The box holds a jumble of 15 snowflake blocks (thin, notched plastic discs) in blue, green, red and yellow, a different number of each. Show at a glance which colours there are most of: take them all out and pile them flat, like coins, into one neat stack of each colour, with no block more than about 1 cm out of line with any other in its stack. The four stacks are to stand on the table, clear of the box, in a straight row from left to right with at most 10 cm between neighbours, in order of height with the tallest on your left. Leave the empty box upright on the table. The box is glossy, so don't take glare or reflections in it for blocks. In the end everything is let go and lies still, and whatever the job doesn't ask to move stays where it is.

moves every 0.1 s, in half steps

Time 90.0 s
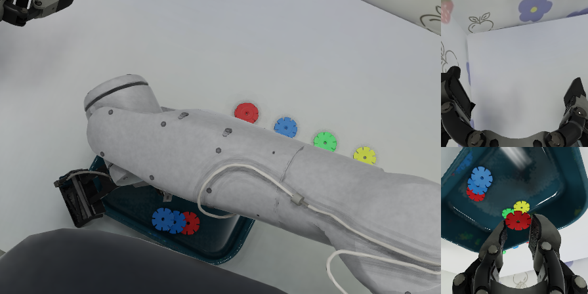C580 R475737287501600499457501590030e539643254 L441700346548557566580502440121e412698234

R501486502
R505498502
R503500503
R503500503
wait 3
R520500514500506500500
R540498528500512500500
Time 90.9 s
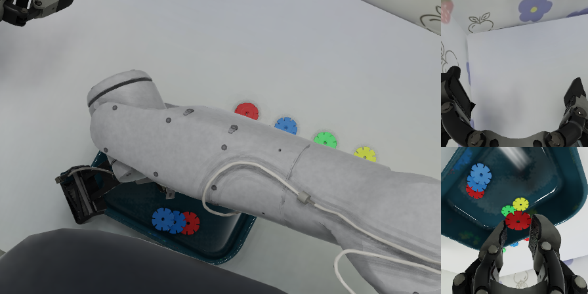C580 R477736289500600500459501591030e541642254 L441700346548557566580502440121e412698234

R562498545500538500500
R571498552500558500500
R571498552500566500500
R564498546500570500500e535520491
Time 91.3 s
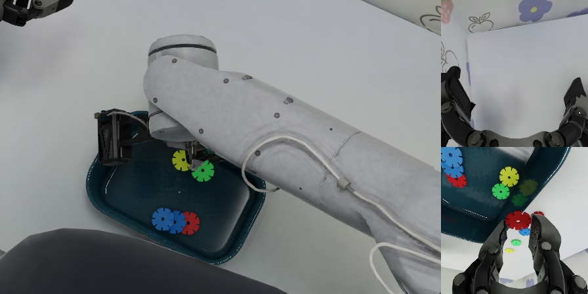C580 R489736297500600499492501600030e547642253 L441700346548557566580502440121e412698234

R559500542500570500500e529524491
R552504536499570503500
R555514537499566503500
R557524538499564503500
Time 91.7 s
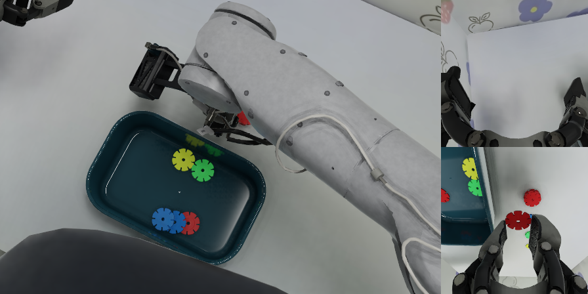C580 R502737307499600500547500588030e551647252 L441700346548557566580502440121e412698234

R547554529498550501500
R533576520498534501500
R513580506498516501500
R502570499
